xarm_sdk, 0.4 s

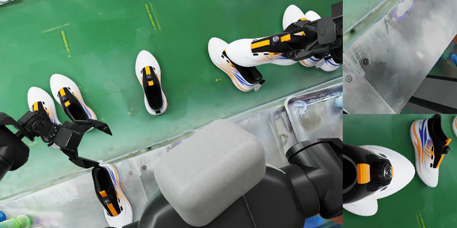R 363 -418 233, 26 66 -70, 93 -37 0, 61. L 240 232 172, -47 -52 -72, -74 67 0, 92. Camera 143 44 1113, 14 -5 -99, -34 -94 0
right.set_servo_cartesian([363.4, -418.3, 233.4, 179.7, -45.2, 68.6])
right.set_gripper_position(561)
left.set_servo_cartesian([239.9, 232.4, 172.1, 179.8, -44.3, -131.9])
left.set_gripper_position(850)

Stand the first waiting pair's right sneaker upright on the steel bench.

right.set_servo_cartesian([346.7, -400.8, 232.3, 180.4, -45.3, 76.4])
right.set_gripper_position(185)
left.set_servo_cartesian([246.7, 217.2, 169.8, 179.7, -44.1, -123.3])
left.set_gripper_position(849)
